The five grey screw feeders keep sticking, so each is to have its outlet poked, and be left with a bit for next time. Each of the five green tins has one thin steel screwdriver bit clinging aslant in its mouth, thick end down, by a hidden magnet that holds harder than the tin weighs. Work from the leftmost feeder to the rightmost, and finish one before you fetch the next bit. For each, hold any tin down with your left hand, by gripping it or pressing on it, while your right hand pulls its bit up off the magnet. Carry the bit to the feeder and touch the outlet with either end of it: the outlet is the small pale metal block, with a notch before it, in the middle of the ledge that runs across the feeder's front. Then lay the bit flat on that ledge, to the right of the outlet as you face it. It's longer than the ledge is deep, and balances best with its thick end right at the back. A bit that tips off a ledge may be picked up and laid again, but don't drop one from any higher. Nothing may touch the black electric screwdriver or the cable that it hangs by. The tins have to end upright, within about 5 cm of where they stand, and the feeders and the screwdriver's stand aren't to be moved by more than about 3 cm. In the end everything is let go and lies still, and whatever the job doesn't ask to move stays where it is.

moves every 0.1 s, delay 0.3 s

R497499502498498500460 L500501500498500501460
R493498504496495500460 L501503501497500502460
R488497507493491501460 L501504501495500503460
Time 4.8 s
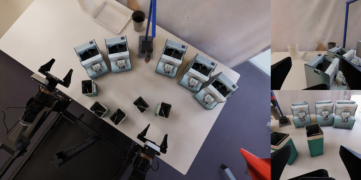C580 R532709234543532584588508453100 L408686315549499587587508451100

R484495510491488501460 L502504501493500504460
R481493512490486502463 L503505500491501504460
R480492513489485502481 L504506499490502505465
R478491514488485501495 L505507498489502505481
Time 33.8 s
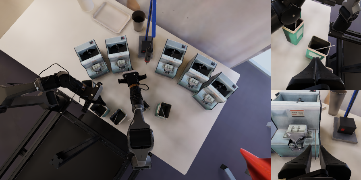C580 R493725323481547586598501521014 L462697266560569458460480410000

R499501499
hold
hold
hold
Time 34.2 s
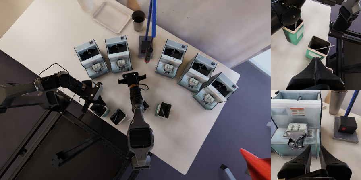C580 R493725323481548586598501522015 L462697266560569458460480410000

R501495495 L500497502500498499500
R502490491499501500500 L500493505500497498500
R503482484496503502500 L500489508501496496500
R504474479494504503500 L501486510501495495500
R503477470488506504500 L502483512501496494500
R502483462484508504500 L502481513501496493500
R501491470487506503500 L502484509500497494500
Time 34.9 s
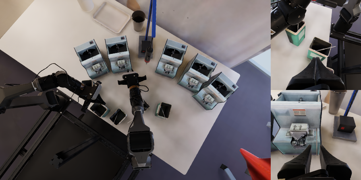C580 R493722320481549585598502520015 L462695267563567461462483409000

R501495467487507501500 L502485506500499494500
R500496462486507500500 L502485506500500494500
R501496463487507499500 L502486506500501495500
R500496461487507498500 L503486505500502495500
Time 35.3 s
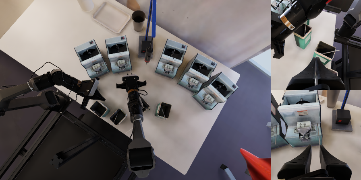C580 R492716311484558580599508514015 L462691271568564465466486407000

R500497458487508497500 L503487504499502495500
R501497458488508496500 L503488503499503496500
R502496457489508494500 L504491502498504496500
R502495456490508494500 L506494501497505497500
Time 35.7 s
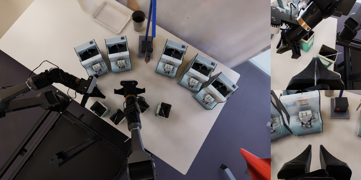C580 R491714298489569572599510506015 L463687274573560467466490407000

R502495455490508494500 L506496501496506497500
R501494455491510495500 L508500498495507498500
R499493455492511496500 L509503495494509498500
R499491454493512498500 L510505493493510499500
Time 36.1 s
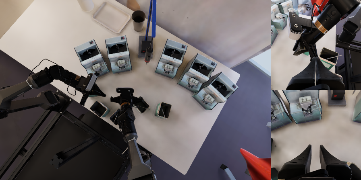C580 R489713285497577564600505499015 L464684276574557464463491408000

R498490455494513500500 L511509490492511499500
R496490456494514502500 L513513487492512499500
R494490456494514503500 L514515484492513500500
R499493469496511502500 L509510486494510500500
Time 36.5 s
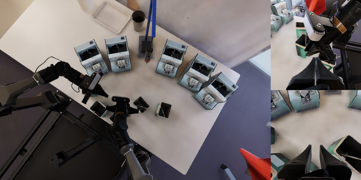C580 R486710270504582557599502490015 L467686275572553456455487412000

R496493470495511504500 L509513482495511500500
R491492467495511506500 L511518479495512501500
R487491463495511507500 L513522476495514502500
R493492470495510505500 L510517480496511501500
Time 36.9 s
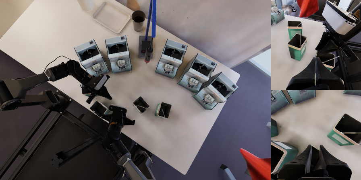C580 R483708259508585553598504480015 L471691273567551446448481417000

R494495475495509505500 L509515482497509502500
R494496479495507504500 L507513482498508502500
R495497480495506503500 L507513484498507502500
R496497483496505503500 L506512487499506502500
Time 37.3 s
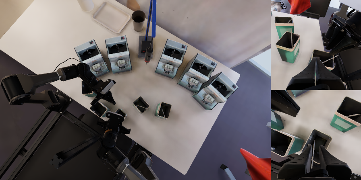C580 R477706248505588548595510471015 L474699267559551437439477425000

R498497485497505502500 L506510489499504502500
R499497488497505502500 L506508491499503501500
R501497490498504501500 L505507492499503501500
R501497490498504501500 L505507492499503501500
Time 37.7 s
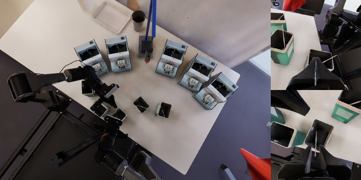C580 R473706243503590544593513467015 L476703262553552433434475429000

R501497490498504501500 L504506492499503501500
R501497490497504501500 L504506492499503501500
R502497493498503500500 L504504494
R504497496499503500500 L503502496
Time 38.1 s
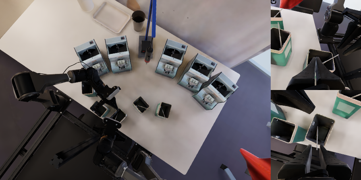C580 R472706240501591542592515465015 L477706260550553431433474431000

R505497497 L502500497
R505497498 L502500497
R505497498 L502500497
R506497498 L502499497
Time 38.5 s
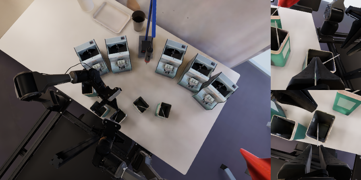C580 R471706238500591541592516463015 L477707259549553431432473432000

R505497499 L501499497
R503498499 L500499498
hold
hold
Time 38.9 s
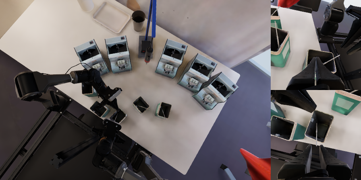C580 R471706238501591541591515462015 L478707259549553430432473432000

hold
hold
R500506503 L501506496
R500513506 L503513492
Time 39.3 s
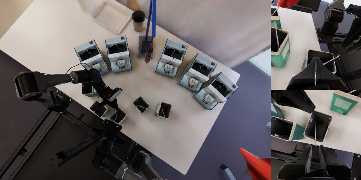C580 R472705238502591541591515461015 L478707259549553430432473432000

R499519508499500499500 L503518491
R498523510 L503521493500500502500
R498522510 L501521497
R498519508 L500520499
R499514507 L498517500
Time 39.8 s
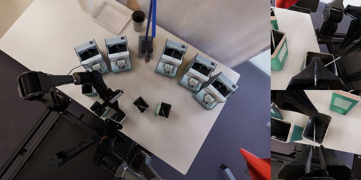C580 R473708239503592540591514460015 L479710256548551429430473434000

R499511506 L498515500
R500508504 L498512501
R500507503 L497510501
R500506503 L497510501
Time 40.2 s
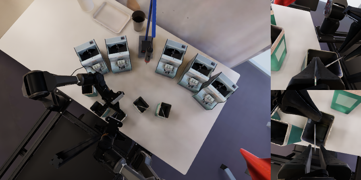C580 R472713240503592539590514460015 L480714255547551428430472434000

R500506503 L496510501
R500505503 L496510501
R500505503 L496510501501499503500
R500504502501499499485 L496510501501499503500
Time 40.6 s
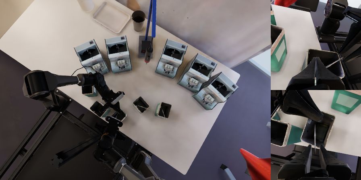C580 R472713241503592539590514460015 L481715255548551428430473434000

R500503501500500500485 L496509501501499503500
R500497499 L496509501
R500493497 L496509501
R500484493499499502500 L496508501
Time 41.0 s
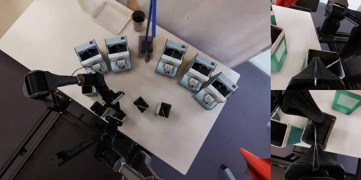C580 R472714241503592540591514461002 L481715255548550428430473434000

R499474490498498505500 L496508501
R500464485498499511499 L496508501
R501460482498500515500 L496508501
R505461484500501517500 L497501501
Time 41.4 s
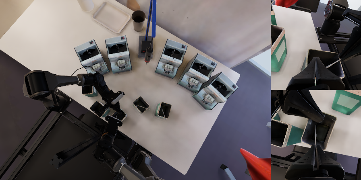C580 R472713241502592539591515461002 L481715255549550428431472433000

R507462488502501519500 L497495501
R510463494505501519500 L496487501502500501500
R511465499507502518500 L497480501502500499500
R512468506510503516500 L498476505505500497500
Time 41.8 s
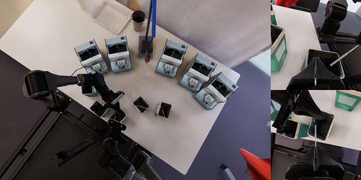C580 R472701237487591540587529461001 L481715255549550429431472433000

R513470512513504516500 L501474510507499495500
R516476521514506513500 L504475516512497494500
R519482527515508510500 L506476521516496494500
R520488532514509506500 L509477523519494495500
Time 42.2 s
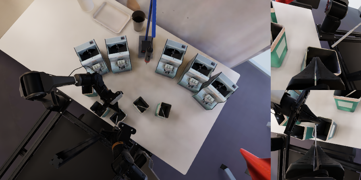C580 R478691238474584548578547459001 L478714256547555431432473432000

R521492534513509503500 L510479524520492495500
R513493523509505502500 L509481516514494496500
R514496523508504501500 L509482514512493495500
R517501527506505499500 L510483514513492495500
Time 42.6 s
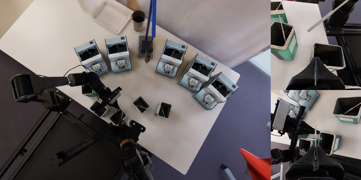C580 R485688247474574562569559458001 L479711263551566445435488425000

R515501525505505499500 L510482512511492495500
R517502527505504498500 L511483513510491495500
R521504529506504497500 L511483513510489494500
R520504528505504497500 L511483512510489494500
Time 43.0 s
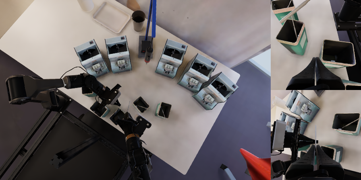C580 R491688254478569569566562458001 L479711267554573458440499420000

R521505528505503495500 L512484512509488493500
R523506529505502494500 L512485511507487492500
R525507530505502492500 L512485511506487491500
R526508530504501491500 L514484510504486490500
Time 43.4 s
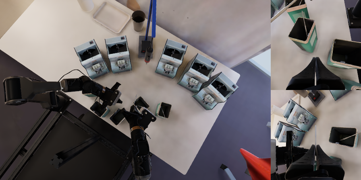C580 R498690263486568572566561456001 L482710271559576473448510415000

R527509530504500490500 L515483508503486488500
R528509530504499489500 L516483507502487488500
R528508531504498487500 L517482505500487487500
R529509531504498486500 L518483504497488486500
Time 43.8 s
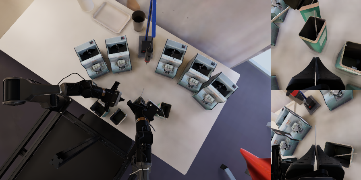C580 R508696273495568573571554455001 L485711274566574490463521410000

R528507529504498486500 L518485503496489487500
R529507529503497484500 L519486501494490487500
R529507529503496484500 L519485500491490486500
R528507527503496484500 L519485499490492486500
